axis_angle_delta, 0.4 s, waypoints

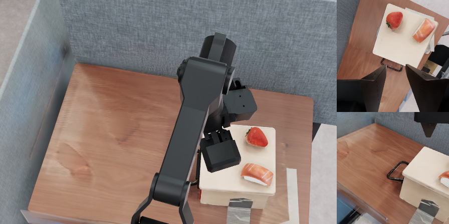R 315 -54 202, 15 -12 -98, -90 -43 -9, 34. Camera -189 -60 1107, 51 9 -86, 17 -98 0

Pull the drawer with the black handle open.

position: 1.2 5.3 -7.9; rotation: -0.29 0.40 0.87 42.4; gripper: 3.5
